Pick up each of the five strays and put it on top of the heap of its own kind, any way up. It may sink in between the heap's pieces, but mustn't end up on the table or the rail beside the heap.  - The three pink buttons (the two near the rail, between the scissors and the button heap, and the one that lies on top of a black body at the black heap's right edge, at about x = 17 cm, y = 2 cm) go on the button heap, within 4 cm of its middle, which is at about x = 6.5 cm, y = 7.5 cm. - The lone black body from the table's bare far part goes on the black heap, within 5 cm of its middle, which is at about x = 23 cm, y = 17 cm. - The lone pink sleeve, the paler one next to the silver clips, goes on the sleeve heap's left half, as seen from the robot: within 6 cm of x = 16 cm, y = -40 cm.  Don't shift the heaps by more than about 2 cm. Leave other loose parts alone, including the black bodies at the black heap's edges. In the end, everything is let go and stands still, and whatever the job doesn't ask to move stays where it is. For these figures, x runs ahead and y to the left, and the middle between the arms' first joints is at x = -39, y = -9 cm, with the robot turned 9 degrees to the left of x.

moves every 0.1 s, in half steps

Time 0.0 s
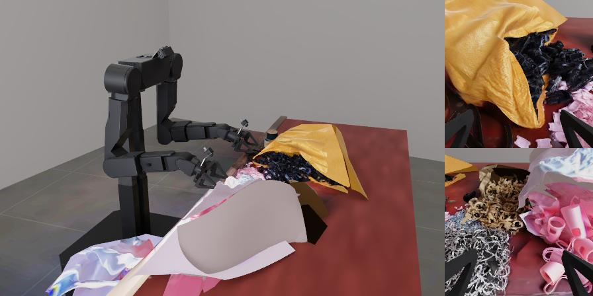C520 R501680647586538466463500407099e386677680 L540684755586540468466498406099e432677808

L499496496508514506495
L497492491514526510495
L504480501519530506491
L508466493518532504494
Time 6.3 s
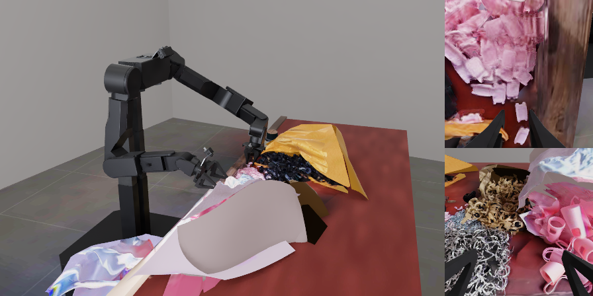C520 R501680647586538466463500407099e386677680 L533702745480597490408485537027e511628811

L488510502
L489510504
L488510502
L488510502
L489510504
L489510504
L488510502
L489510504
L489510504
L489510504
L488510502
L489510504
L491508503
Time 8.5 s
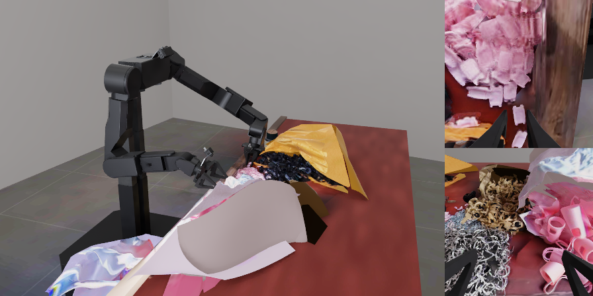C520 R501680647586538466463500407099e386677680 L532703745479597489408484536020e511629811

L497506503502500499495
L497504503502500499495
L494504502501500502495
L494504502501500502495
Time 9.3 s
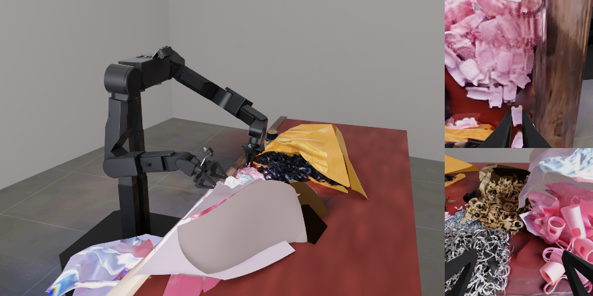C520 R501680647586538466463500407099e386677680 L532703745479597489408484536011e511629811

L497504503502500499507
L499476503
L497448499
L505422483499488490500
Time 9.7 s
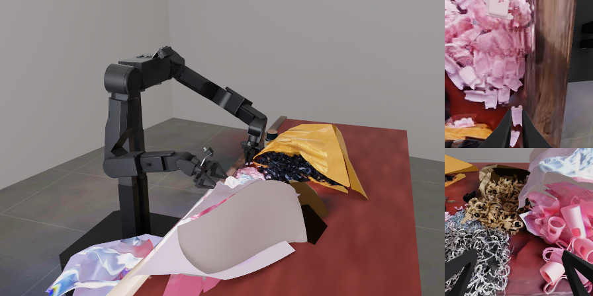C520 R501680647586538466463500407099e386677680 L530699744477597489407482531011e511628812

L513412478498472482500
L513426453493476481500
L511450430491480482500e515478484
L508470440495486487500e520478472
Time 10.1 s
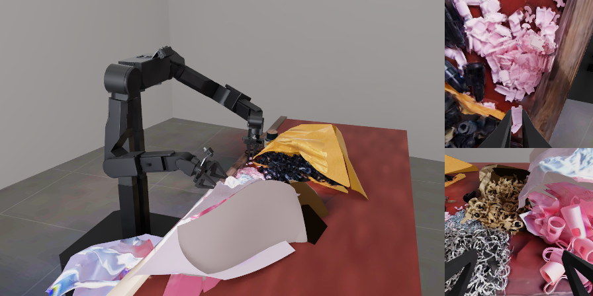C520 R501680647586538466463500407099e386677680 L534690737490598484401491509011e511626815

L503490442500494487500
L501508444498488488500
L495516449497488492500
L494516464498492494500
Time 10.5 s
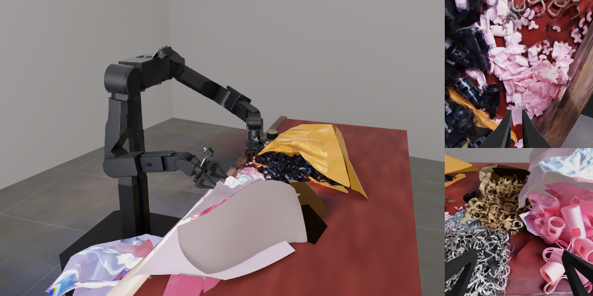C520 R501680647586538466463500407099e386677680 L537690727500598483400500499011e513627809

L491522480e504500482
L494522489e507494485
L499520498
L507512495
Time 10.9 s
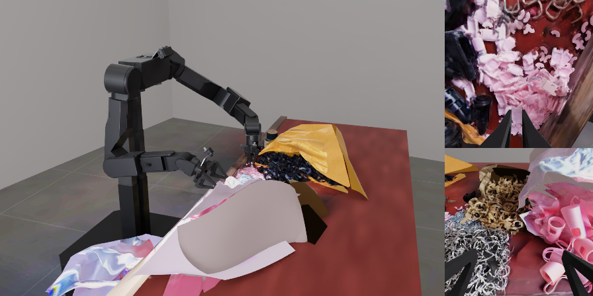C520 R501680647586538466463500407099e386677680 L535695725500598482400499498011e512628807

L504514494
L505514496
L503514497
L503512497
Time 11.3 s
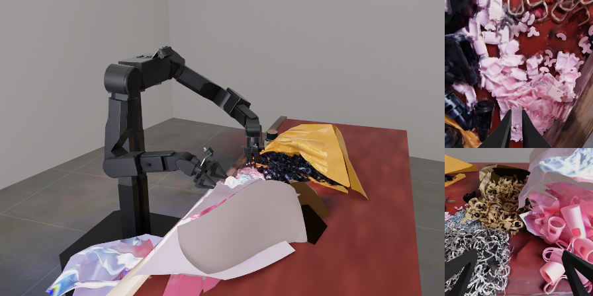C520 R501680647586538466463500407099e386677680 L536697724500598481400500498011e512629805

L501508497
L502504499
L500502500502500499514
L500502500502500499513
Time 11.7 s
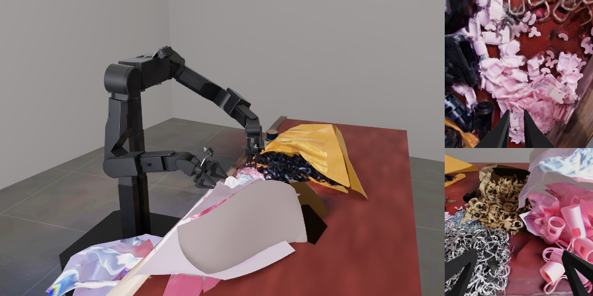C520 R501680647586538466463500407099e386677680 L536697724500598481400500498019e513629805

L499502498502500499509
hold
hold
hold
hold
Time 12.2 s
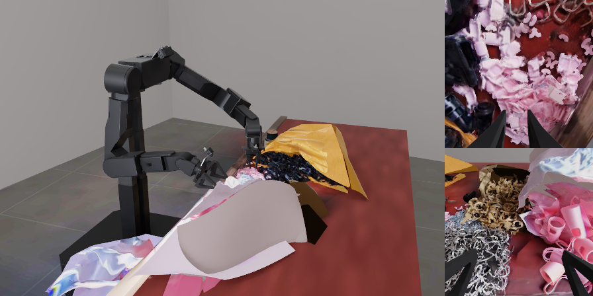C520 R501680647586538466463500407099e386677680 L536698724501598481400500497024e513629805

hold
hold
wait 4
L504472494
L509444488
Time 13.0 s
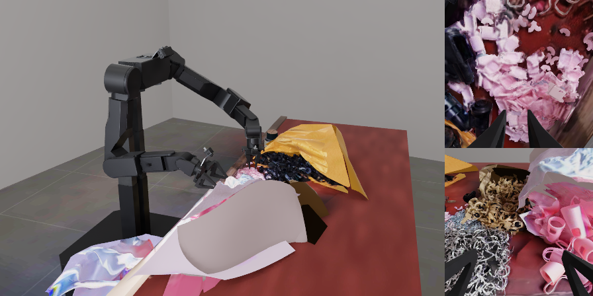C520 R501680647586538466463500407099e386677680 L535698725499599485400499497024e513628804

L521422457491500499500
L538406429485500495500
L541418419486498496500
L542444428491496499500
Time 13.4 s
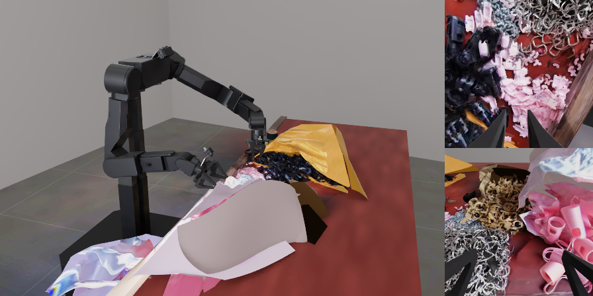C520 R501680647586538466463500407099e386677680 L540684713501598480400500497024e516623797

L541466449494494500500
L544472450494494500500e515464448
L548468443494494500500e515460440
L547470447497496497500
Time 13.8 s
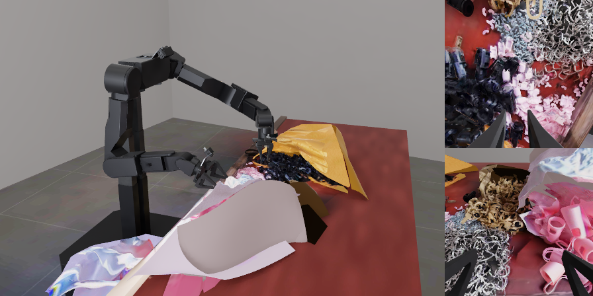C520 R501680647586538466463500407099e386677680 L548680702501597477400500495024e519618786

L529502458496496499500
L522530479
L521538493500496500500
L513530495
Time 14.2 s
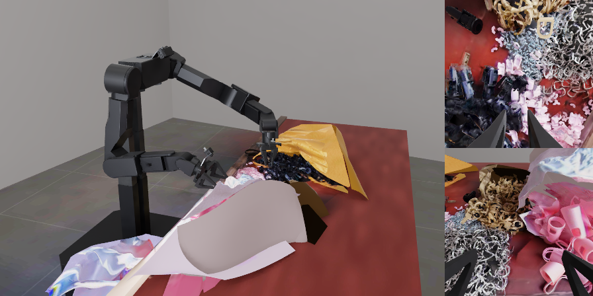C520 R501680647586538466463500407099e386677680 L551683697502597474400500493024e518618777

L506524498
L502520499
L501518502
L501518502
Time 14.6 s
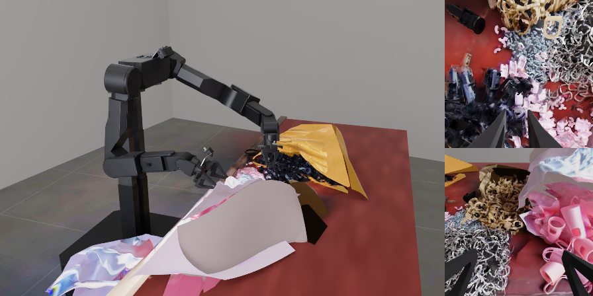C520 R501680647586538466463500407099e386677680 L553686696503597474400501493024e518618775

L496522501
L494524500
L492524501
L492520503
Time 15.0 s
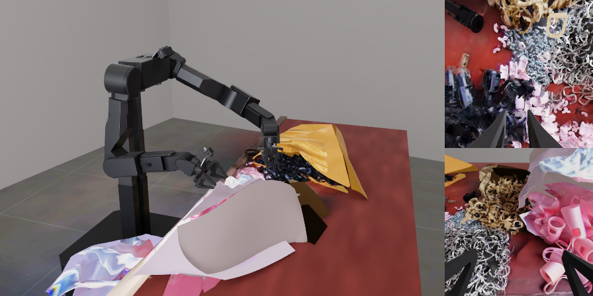C520 R501680647586538466463500407099e386677680 L553689696503597474400501493024e518618774

L494512502
L494508502
L494508502
L494508500
L494508500
L494508500
L494508500
L494506500
L494506502
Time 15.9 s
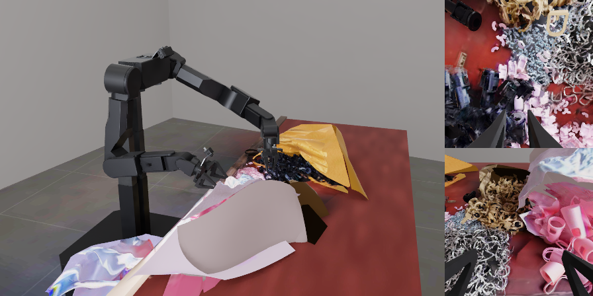C520 R501680647586538466463500407099e386677680 L553690696503597474400501493024e517619774

L496504501
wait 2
L498512501
L496522501
L497524503
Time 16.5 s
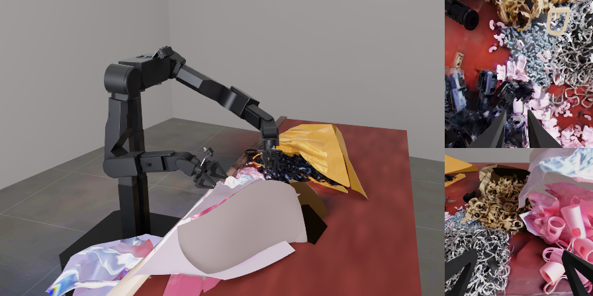C520 R501680647586538466463500407099e386677680 L552692696503596474400501493024e517620773

L497520503
L500516500
L500516500
L498514501
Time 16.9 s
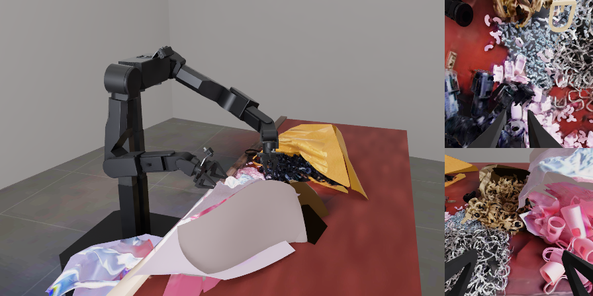C520 R501680647586538466463500407099e386677680 L552695696502596474400501493024e516621772

L499514503
L501514502
L501510502
L498506501
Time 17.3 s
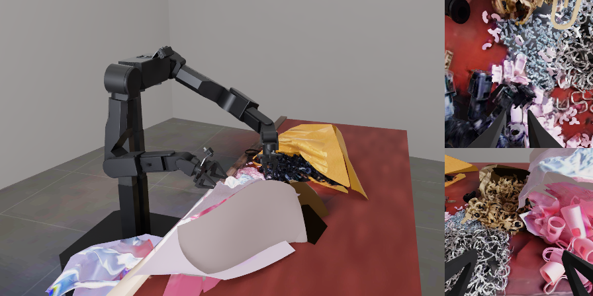C520 R501680647586538466463500407099e386677680 L552696696503596474400501493024e516621771

L498506501
L499504503
L498504501
L499504503
L498504501
L498504501
L498504501
L499504503
L499504503
L498504501
L498504501
L498504501
L499504503
L499504503
L499504503
L498504501
L498504501
L498504501
L498504501
L499504503
L498504501
L498504501
L499504503
L498504501500500500495
L499504503500500500495
L499504503500500500495
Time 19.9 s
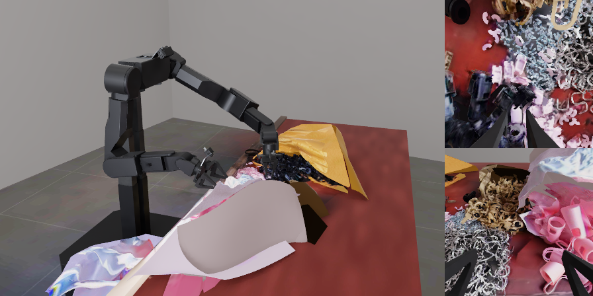C520 R501680647586538466463500407099e386677680 L552696696502596473400501493020e516621771

L499504503500500500495
L497504503500500500495
L497504503501500502495
L497504503501500502495
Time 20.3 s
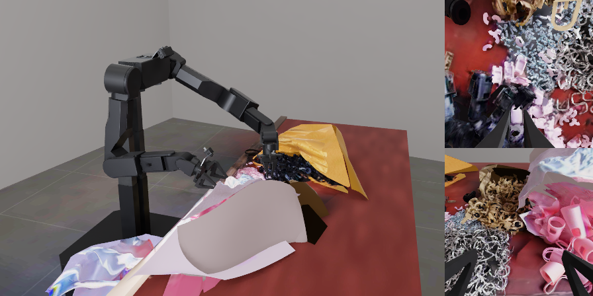C520 R501680647586538466463500407099e386677680 L552696696503596473400501493014e516621771

L499504503500500500495
L499504503500500500495
L499504504501500502495
L499504504501500502495
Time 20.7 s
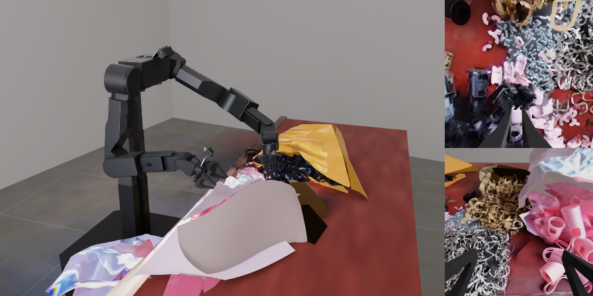C520 R501680647586538466463500407099e386677680 L552696696502596473400500493012e516621771

L499504503502500499507
L496480508
L493456511
L483442525498516501500
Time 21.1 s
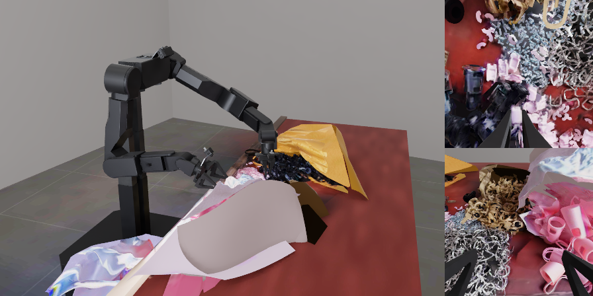C520 R501680647586538466463500407099e386677680 L549694697501597477400500496012e517621774

L484438544499528498500
L486448556501530496500
L478460557501532496500
L473474556501534496500
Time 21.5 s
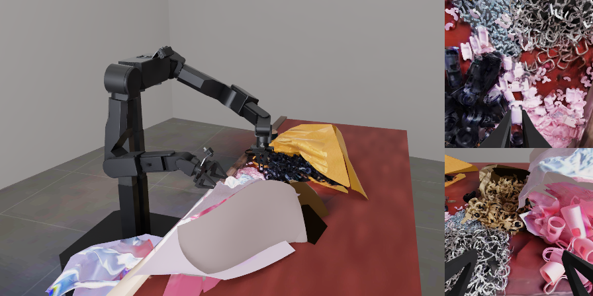C520 R501680647586538466463500407099e386677680 L543690708495598480402499517012e518620785

L475482556502534495500
L492484537502520495500
L495494527501516496500
L494502524499520496500
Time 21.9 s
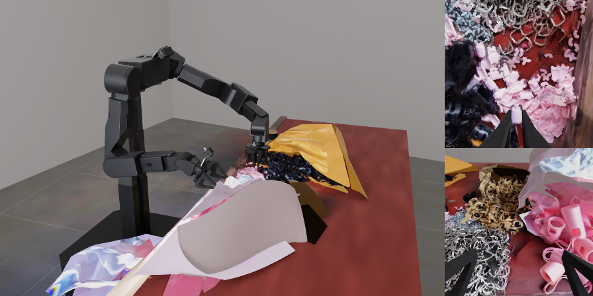C520 R501680647586538466463500407099e386677680 L538692714493598483406499534012e519619790

L494508530501518497500
L504502528501512497500
L508500516
L511502513e496508514
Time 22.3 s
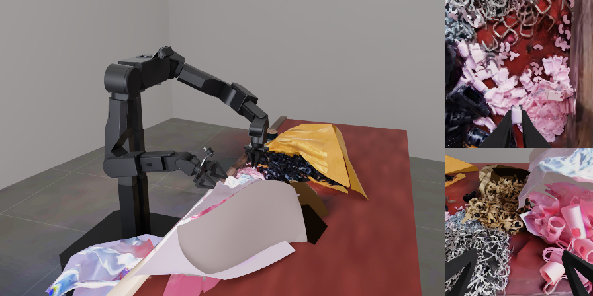C520 R501680647586538466463500407099e386677680 L537694717492598484409500542012e519619791

L509506514e496510514
L505508509
L512504510
L513502508
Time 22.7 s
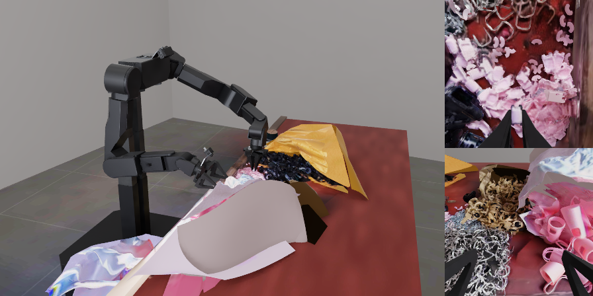C520 R501680647586538466463500407099e386677680 L536697718492598484409500542012e518621791

L509506507
L509502507
L509496507
L510490505499496498514
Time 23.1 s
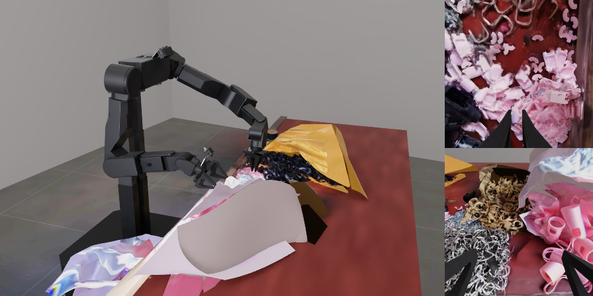C520 R501680647586538466463500407099e386677680 L537699719492599485409500541014e517622791

L510490505499498498513
L508490504497498499508
L507490502
L507490502
L506490500
L507488502
L507488502
L507488502
L506488500
L506488500
L507490502
L507490502
L507490502
L507490502
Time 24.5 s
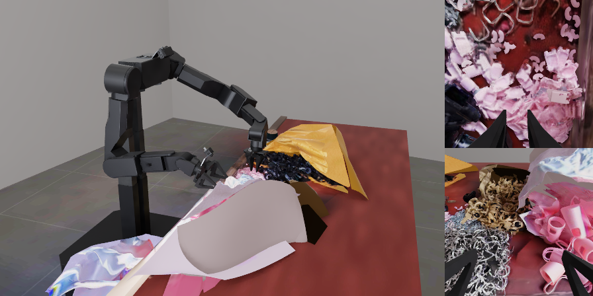C520 R501680647586538466463500407099e386677680 L537699719493599485409500541023e517622791

L507490502
L507492502
L505494502
L503494501
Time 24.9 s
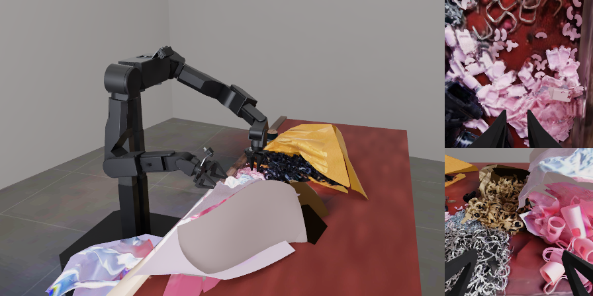C520 R501680647586538466463500407099e386677680 L537699719493599484408500540023e517622792

L502494499
L502494499
L502494499
L502494499
L502494499
L502494499
L502496499
L502496499
L502496499
L502498499
hold
L504496499
L503470508502504499500
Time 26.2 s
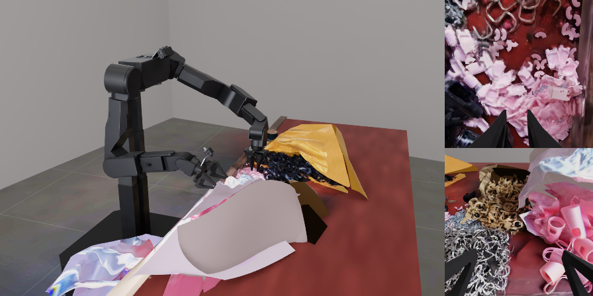C520 R501680647586538466463500407099e386677680 L537698720492599485409499540023e518621793

L501442515504508499500
L502428542508518497500
L507420561511526494500
L507442572511524494500
